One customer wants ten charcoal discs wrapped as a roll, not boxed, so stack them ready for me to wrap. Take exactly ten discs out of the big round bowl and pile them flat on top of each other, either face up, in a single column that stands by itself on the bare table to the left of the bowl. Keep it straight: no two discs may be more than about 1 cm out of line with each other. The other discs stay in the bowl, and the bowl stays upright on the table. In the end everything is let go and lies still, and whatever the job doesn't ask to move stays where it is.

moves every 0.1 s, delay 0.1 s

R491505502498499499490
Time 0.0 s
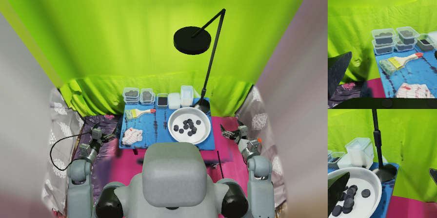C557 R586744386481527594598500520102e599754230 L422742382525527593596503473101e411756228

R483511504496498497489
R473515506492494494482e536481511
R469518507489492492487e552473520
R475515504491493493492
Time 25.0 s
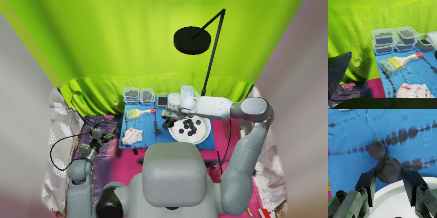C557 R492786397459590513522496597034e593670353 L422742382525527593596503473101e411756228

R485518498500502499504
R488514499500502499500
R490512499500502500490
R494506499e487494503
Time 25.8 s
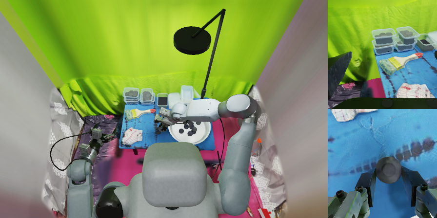C557 R485794396460591515525496597034e582671357 L422742382525527593596503473101e411756228

R500509500500500499504
R500508501
R501507501500500500490
R502504501500500500515
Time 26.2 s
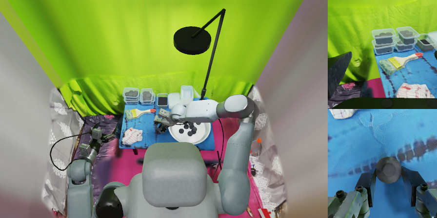C557 R485797395460591514525496597034e581672358 L422742382525527593596503473101e411756228

R502502501500500499516e496497500
R501500501500500499512e496496500
hold
hold
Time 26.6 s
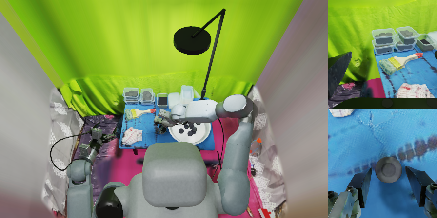C557 R485797395461591514525496597047e580671358 L422742382525527593596503473101e411756228

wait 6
R502492500
R505484499
R517473499501501501500
R527468497
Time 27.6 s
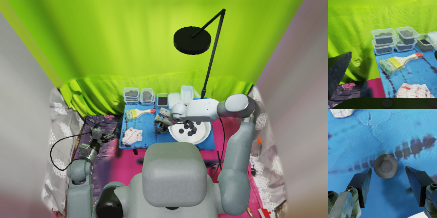C557 R488792395461591515526495597047e584668355 L422742382525527593596503473101e411756228

R535477497500501500500
R536488497500501500500
R536494496
R535498497500502500500e519490484
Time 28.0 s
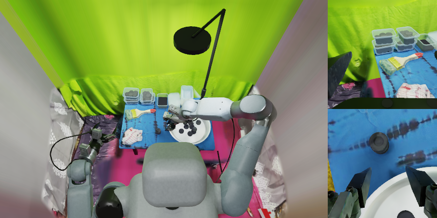C557 R502785395461591515527495596047e594662349 L422742382525527593596503473101e411756228

R535501498e518493485
R537504497
R534507498500501499500
R528508498
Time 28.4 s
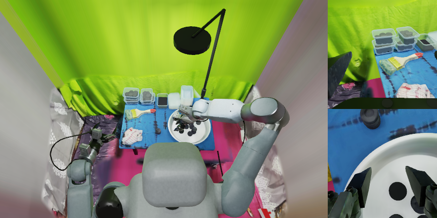C557 R516786395462591516529495596047e602660344 L422742382525527593596503473101e411756228

R522508498
R519506499500501500500
R515505499
R509503500
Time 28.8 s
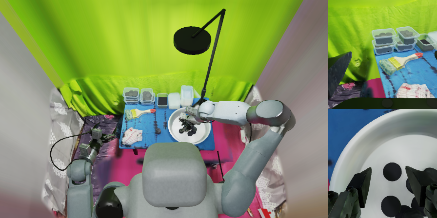C557 R524789395462591517530495595047e606661341 L422742382525527593596503473101e411756228

R506504499
R505505500
R506506500
R506506500
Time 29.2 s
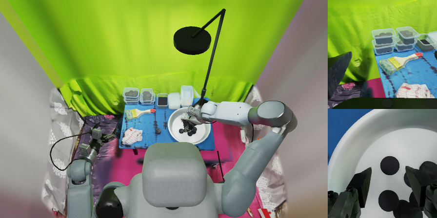C557 R526790395462591517530495595047e607662340 L422742382525527593596503473101e411756228

R506506500
R506506500e506507498
R504504499e505506498
R501502500
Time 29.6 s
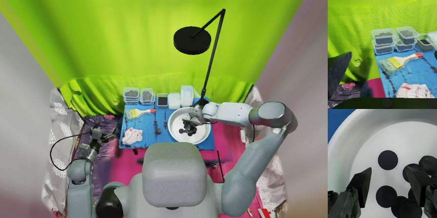C557 R529792395462591517530495595047e608663340 L422742382525527593596503473101e411756228

hold
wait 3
R496505501
R493510502
R492515502500501501500
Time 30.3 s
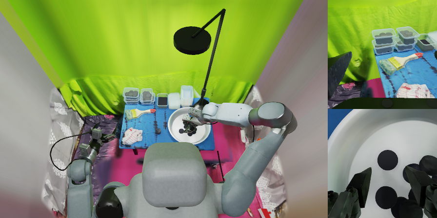C557 R527794396462591517530495595047e608665341 L422742382525527593596503473101e411756228

R492517502
R494515502
R494511502
R495508503
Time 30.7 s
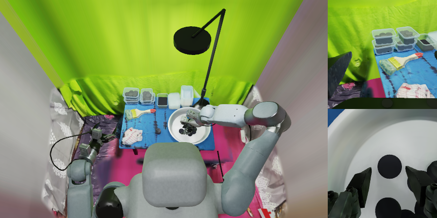C557 R525800396461591517530495595047e605669345 L422742382525527593596503473101e411756228

R496508502
R498505501500500500479e501507502
R499502500500500500479e503505500
R500500501500500500485
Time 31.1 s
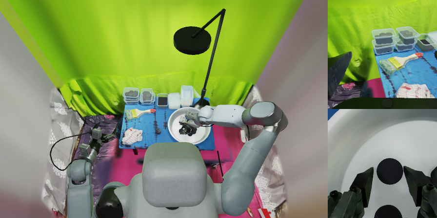C557 R523802396461591517530495595034e605670346 L422742382525527593596503473101e411756228

R500500500500500500493
R501500500500500500493
R500500500500500500494
R501496500500500500504
R502491500500500500490
R502482500
R501477500500500500504
